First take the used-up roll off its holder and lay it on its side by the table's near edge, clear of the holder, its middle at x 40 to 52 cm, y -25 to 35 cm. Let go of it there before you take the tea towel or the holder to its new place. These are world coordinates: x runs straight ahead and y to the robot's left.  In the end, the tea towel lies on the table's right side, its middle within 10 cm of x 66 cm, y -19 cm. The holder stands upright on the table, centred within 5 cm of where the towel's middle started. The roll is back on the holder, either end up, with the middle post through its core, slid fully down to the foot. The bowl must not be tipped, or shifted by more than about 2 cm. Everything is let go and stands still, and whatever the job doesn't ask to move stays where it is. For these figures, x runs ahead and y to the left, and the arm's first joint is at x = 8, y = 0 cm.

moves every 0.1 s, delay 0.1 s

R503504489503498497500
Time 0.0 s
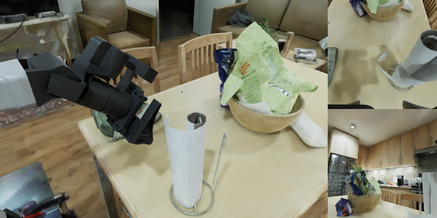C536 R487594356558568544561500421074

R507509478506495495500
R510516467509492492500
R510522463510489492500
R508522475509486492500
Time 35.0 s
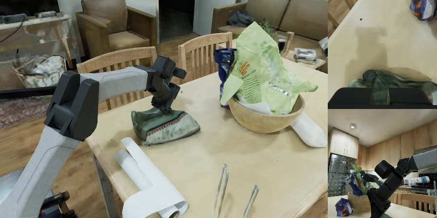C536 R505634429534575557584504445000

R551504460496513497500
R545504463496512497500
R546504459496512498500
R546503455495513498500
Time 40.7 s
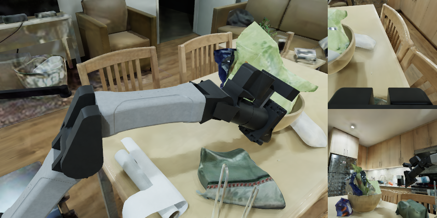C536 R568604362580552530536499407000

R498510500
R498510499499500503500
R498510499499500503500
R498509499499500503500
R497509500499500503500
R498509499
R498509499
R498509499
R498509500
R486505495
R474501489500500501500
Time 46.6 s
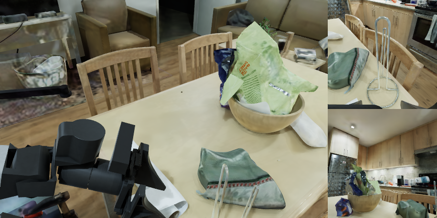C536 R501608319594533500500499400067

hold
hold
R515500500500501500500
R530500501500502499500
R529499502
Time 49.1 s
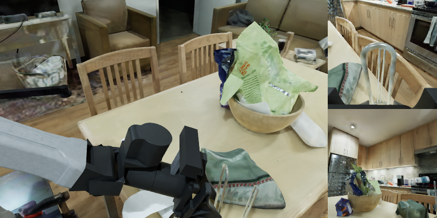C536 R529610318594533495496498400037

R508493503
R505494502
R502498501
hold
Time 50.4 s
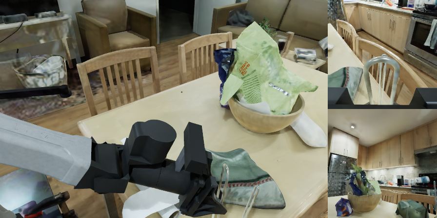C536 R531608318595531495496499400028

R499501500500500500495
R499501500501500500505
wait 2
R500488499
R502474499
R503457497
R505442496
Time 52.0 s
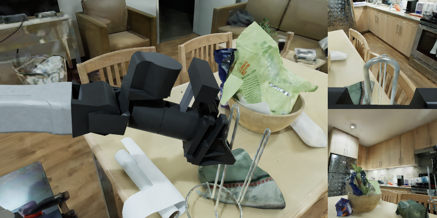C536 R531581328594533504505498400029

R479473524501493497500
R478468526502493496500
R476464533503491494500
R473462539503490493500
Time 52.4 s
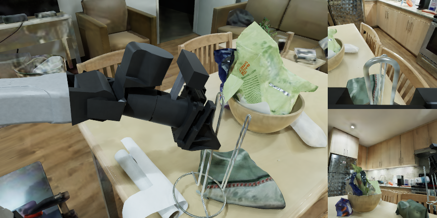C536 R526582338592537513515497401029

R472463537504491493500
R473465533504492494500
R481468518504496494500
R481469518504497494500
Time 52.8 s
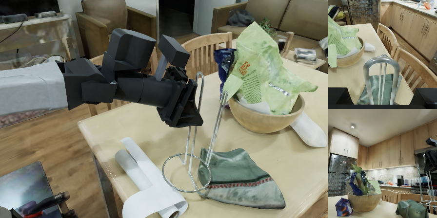C536 R519579353590536526529497404029

R479470521505496494500
R474471528505495494500
R479471522505496495500
R480471521506496495500
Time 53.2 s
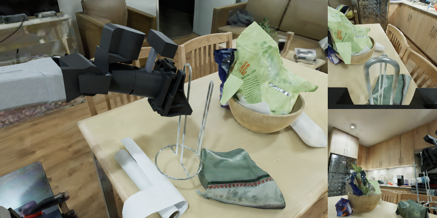C536 R513579363587536533536496407029

R481471522506496495500
R478472528506495495500
R483473522506496495500
R483475525506495496500
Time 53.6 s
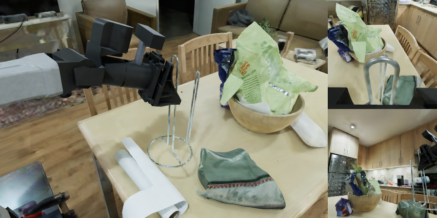C536 R507578372585535540544497410029

R485477526505496496500
R482478533505494496500
R486480527505496497500
R485483528505495497500
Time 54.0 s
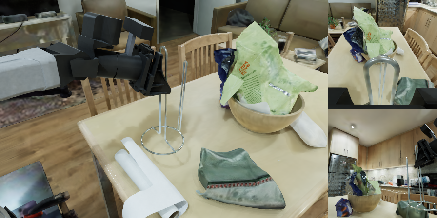C536 R501576381581534547551497414029

R486482529505495497500
R483480535506494497500
R487478529506495496500
R486480530507495496500
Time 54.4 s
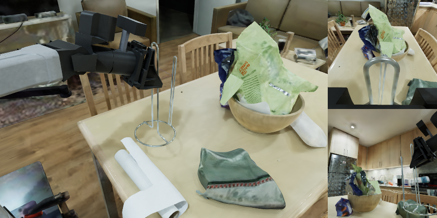C536 R495578391577535553558496419029

R486481531507495496500
R483481538507493496500
R487478531508495496500
R486479531508494496500
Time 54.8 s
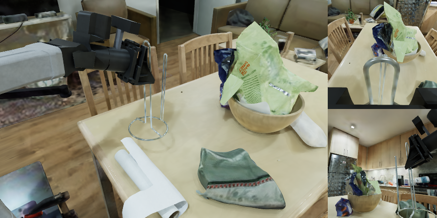C536 R489580400572536559564496424029

R486481532509494496500
R482483540509492497500
R485482533509493497500
R483485533508492497500
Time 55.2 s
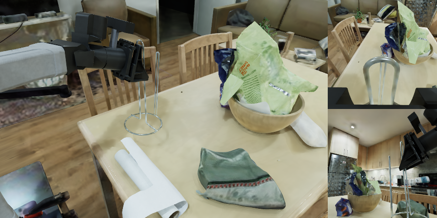C536 R484583408568537564570496428029

R482486533509492497500
R479489539509490497500
R483487533508492497500
R482490533508491498500
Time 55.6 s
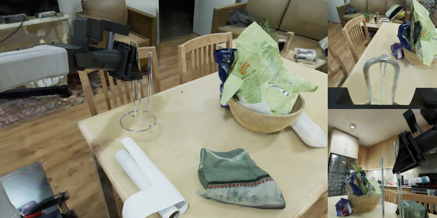C536 R478587416563537569575496434029

R482491533508491498500
R479493538509489497500
R482489532509491497500
R480491533508490498500
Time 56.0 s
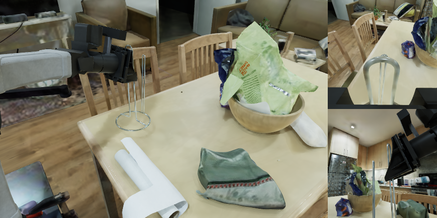C536 R473592424557538573580497440029

R480492533508490498500
R477496538508489498500
R482492531507491497500
R484494528508492497500
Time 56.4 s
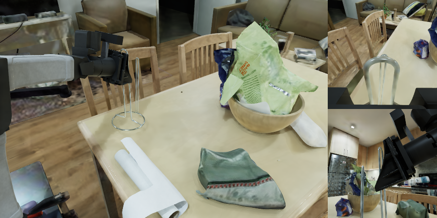C536 R467599432550539578585498447029

R489492524509493497500
R492493523510494497500
R493493518508495497500
R494499513506496498500
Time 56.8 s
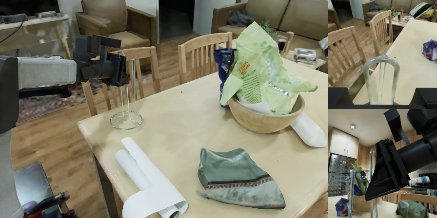C536 R464602437546537581587498451029

R494503509505497498500
R495506507504497498500
R496507506504498498500
R496506506504498499500
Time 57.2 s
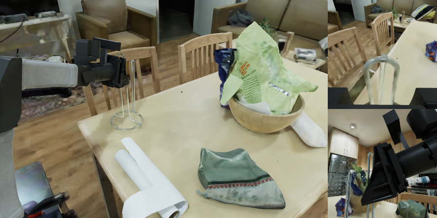C536 R464604438545535582588499452029

R496503506504498498500
R496501507504498498500
R496501507504498498500
R496502506504498499500
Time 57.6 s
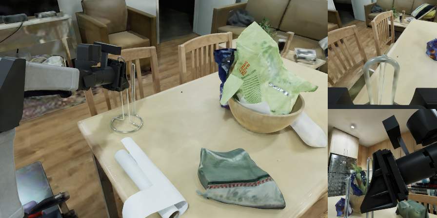C536 R464607438545535582588499452029

R496502505503498499500
R496502504502498499500
R496501503
R496501503
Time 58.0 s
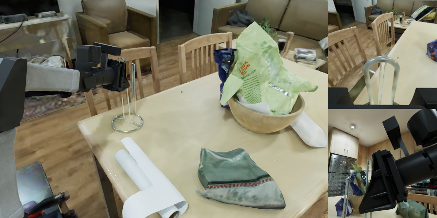C536 R464607439545534583588499452029

R496501503
R496501503
R496501503
R497501502
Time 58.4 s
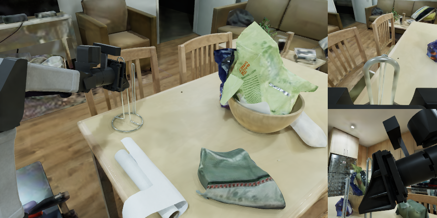C536 R463607439545533583588499453029

R498501502
hold
hold
hold
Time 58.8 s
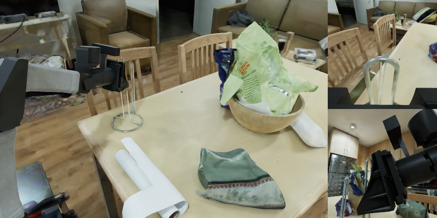C536 R463608440544532584589499454029

hold
R500500499500500500531
R500500499500500500531
R500501499500500500522
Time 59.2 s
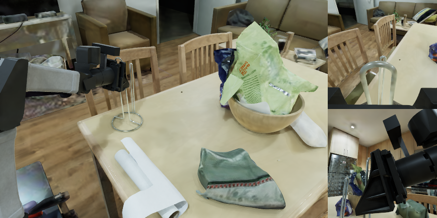C536 R463607440544531584589499454048

R500504497
R500505497
R500505497
R500504497
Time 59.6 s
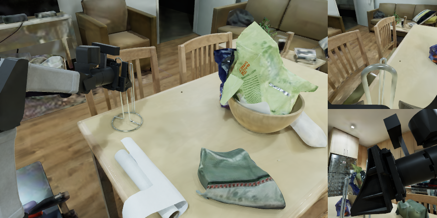C536 R463607440544530585589499454060

R500504497
R500503498
R500501498
hold
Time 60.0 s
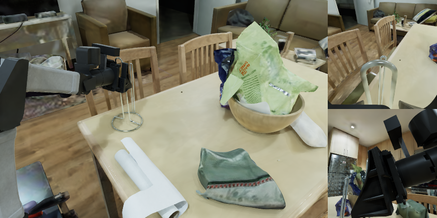C536 R463607440544531584589499454060

hold
R494501487
R488501475
R484498463499500500500
R483483461502500498500
R489472471505500497500
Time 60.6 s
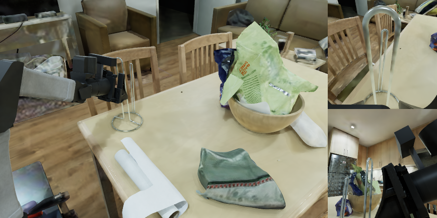C536 R458615431542538582590497456060

R497472472500498493500
R505480471493496490500
R509490465486494487500
R510497460481493486500
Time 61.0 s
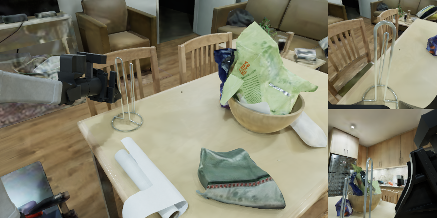C536 R455609423541537584591492459060

R511501458478492486500
R512503457477491485500
R511505456477491485500
R510505456477490485500
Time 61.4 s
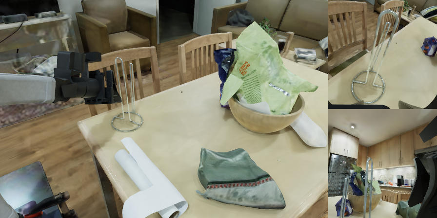C536 R457609413539547579592473471060

R509507455477491486500
R510508455477491486500
R510511454477491486500
R511512454477491485500
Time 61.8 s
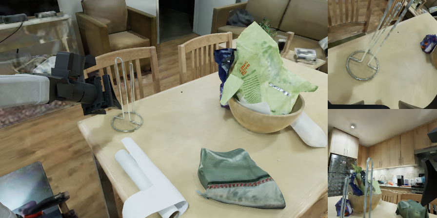C536 R458611401539559571589456488060

R511513454477491485505
R511513455478491485505
R513513455478492484506
R515513454478493483500
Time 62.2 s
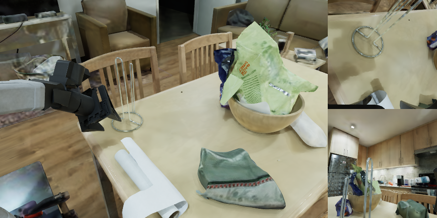C536 R459617389538569562584446509065

R515513455478493482505
R516513455479493482500
R516513456480493482505
R516511460481493483500
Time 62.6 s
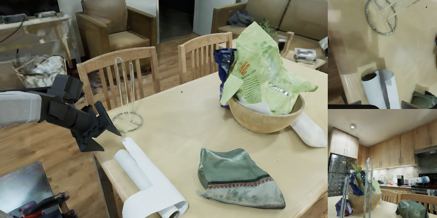C536 R460625377542576550574440530070

R514504470486496486500
R514504480491498489500
R514504487495499491500
R514505490497500493500
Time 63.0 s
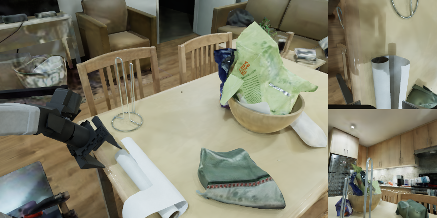C536 R462630368545580540566440545072

R514503495500500493500
R513498500502501493500
R512498503503501494500
R512498504504502495500
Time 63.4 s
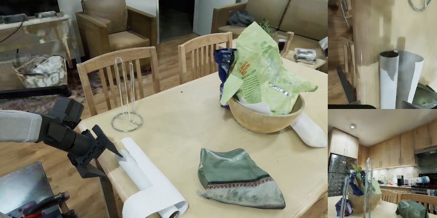C536 R463634364546580537563441550072

R512500504504502496500
R512503504503503496500
R511503504503502496500
R509501504503502497500
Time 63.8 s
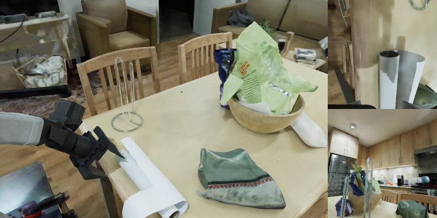C536 R464636364547580537562440550072

R509497503503502497500
R509495504503502497500
R508495504503502497500
R508495504503502497500
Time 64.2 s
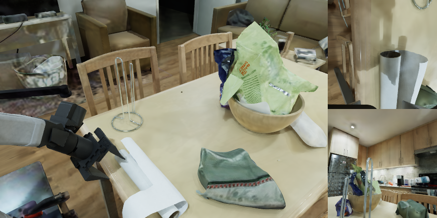C536 R464637364548579537562439550072

R507496504503502497500
R507496503502502497500
R505497501502502498500
R503498500
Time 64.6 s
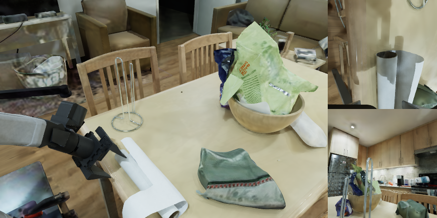C536 R466636365549578539561437548072

R502498500
hold
hold
hold
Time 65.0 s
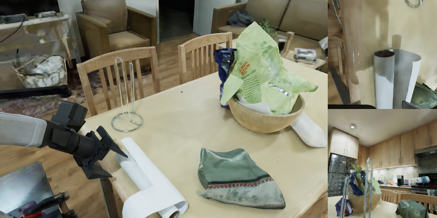C536 R466636365551577539561436547072

R506503491
R512507483500499500500
R518510476499498500495
R517508478501496500495
R520503490503494500493
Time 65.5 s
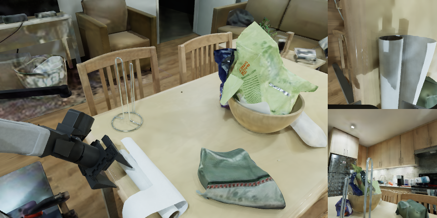C536 R471640357552578534563438547067

R522499498504493501500
R524498505504493501500
R524499507503493502500
R514500511502492502500
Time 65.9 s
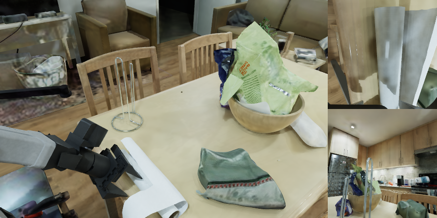C536 R479641351553578533564438546062

R512499513500493504500
R513496517499493506500
R516496515497495509500
R512500509495496511500
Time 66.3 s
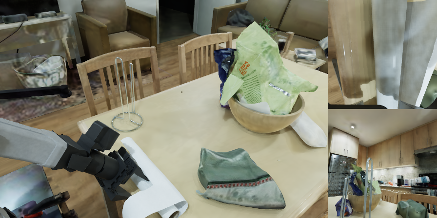C536 R485642351549581533564441549062

R503504505495496511500
R497509502494495511500
R495510501493496512500
R497509502493496512500
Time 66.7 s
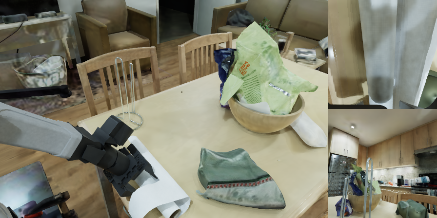C536 R489643352544585530567447552062

R498508504494497511495
R497508504495497511495
R495507503496497509494
R493505502497498508500
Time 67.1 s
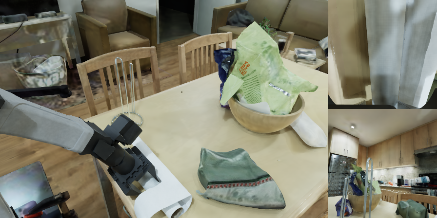C536 R490645353538589525570455555056

R493502502498498506500
R493502502499498506500
R493502502499498505500
R493501502499498505500
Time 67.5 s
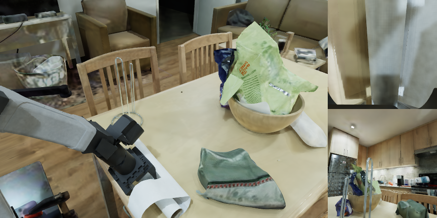C536 R490645353536590524571457556053

R494501502499498505500
R495501502500499503500
R497502501
R498501500
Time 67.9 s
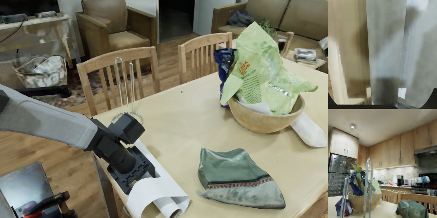C536 R489645353532591524572459556053

hold
R499501500500500500492
R500501500500500500492
R500501499500500500483
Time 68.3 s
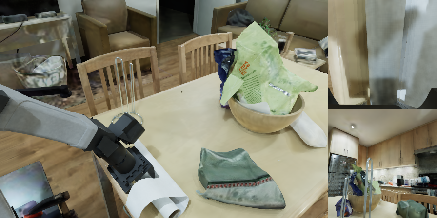C536 R489646353532592525572460557046

R500500499500500500483
R500500500500500500483
R500500500500500500483
R500500500500500500492
